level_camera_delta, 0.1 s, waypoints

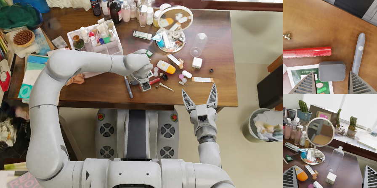R 254 1031 378, 2 34 94, 95 -30 9, 119. L -8 1262 516, -7 98 19, -92 1 -39, 61. Camera 1306, 1 95 32, 100 -1 0

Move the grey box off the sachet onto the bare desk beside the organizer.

L499521502500501500501
